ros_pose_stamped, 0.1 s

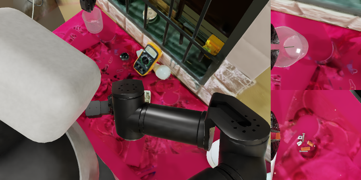R 240 -18 61, 0 0 -100, 62 79 -1, 11. L 438 435 126, 0 0 -100, -97 -24 0, 8. Camera 119 -177 939, 24 25 -94, 73 -69 0
right_pose: {position: {x: 0.2401, y: -0.0182, z: 0.0615}, orientation: {x: -0.327, y: -0.945, z: 0.003, w: 0.001}}
right_gripper: {position: 0.0109}
left_pose: {position: {x: 0.4380, y: 0.4355, z: 0.1262}, orientation: {x: 0.788, y: -0.616, z: -0.001, w: 0.000}}
left_gripper: {position: 0.0081}

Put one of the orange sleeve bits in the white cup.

right_pose: {position: {x: 0.2531, y: -0.0351, z: 0.0850}, orientation: {x: -0.328, y: -0.945, z: -0.001, w: -0.003}}
right_gripper: {position: 0.0000}
left_pose: {position: {x: 0.4379, y: 0.4355, z: 0.1260}, orientation: {x: 0.788, y: -0.616, z: -0.001, w: 0.000}}
left_gripper: {position: 0.0084}
